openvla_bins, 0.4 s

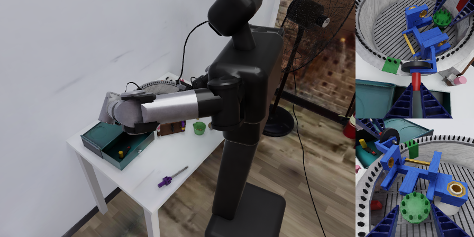R -37 -64 1428, -84 51 17, -26 -67 70, 51. L -179 -9 1326, 33 8 94, 88 34 -33, 13. Camera 1044, 1 -72 -70

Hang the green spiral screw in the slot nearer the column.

128 125 126 128 128 128 122 128 128 128 128 128 128 0
